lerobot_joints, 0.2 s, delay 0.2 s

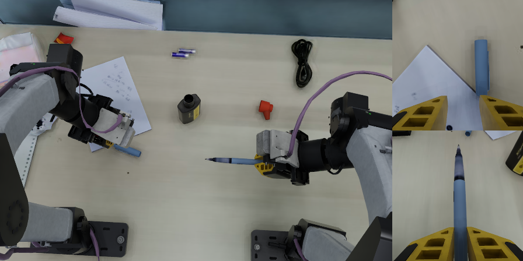R joints -11 76 39 -67 -49 -107, 164 -137 109, -1 77 -64, 100 -1 -2, 10. L joints 3 91 49 -53 24 115, 228 177 53, -6 -41 -91, -94 33 -8, 28. Camera 14 -15 796, 29 2 -96, 5 -100 0
{"right_j1.pos": -11.0, "right_j2.pos": 75.8, "right_j3.pos": 38.6, "right_j4.pos": -66.5, "right_j5.pos": -48.7, "right_j6.pos": -106.6, "right_grip.pos": 11, "left_j1.pos": 3.4, "left_j2.pos": 90.5, "left_j3.pos": 48.6, "left_j4.pos": -53.4, "left_j5.pos": 23.6, "left_j6.pos": 115.0, "left_grip.pos": 30}

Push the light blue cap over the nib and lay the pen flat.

{"right_j1.pos": -11.3, "right_j2.pos": 75.3, "right_j3.pos": 38.2, "right_j4.pos": -66.6, "right_j5.pos": -48.6, "right_j6.pos": -107.4, "right_grip.pos": 0, "left_j1.pos": 4.3, "left_j2.pos": 91.1, "left_j3.pos": 49.3, "left_j4.pos": -57.1, "left_j5.pos": 20.4, "left_j6.pos": 115.2, "left_grip.pos": 29}
